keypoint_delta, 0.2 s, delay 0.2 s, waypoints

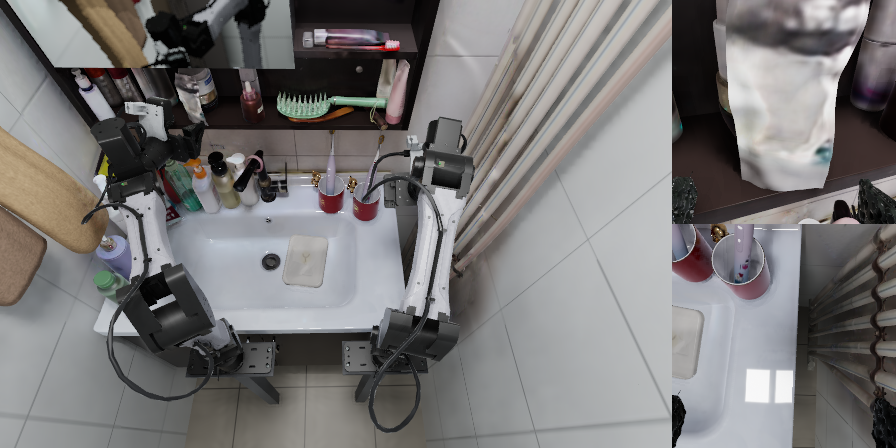R 177 608 469, 0 87 49, 100 -2 3, 94. L -328 541 615, 31 13 94, 95 -2 -31, 79. Camera 917, 2 84 54, 100 -2 0

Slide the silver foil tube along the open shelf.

L510502532504500500496498502
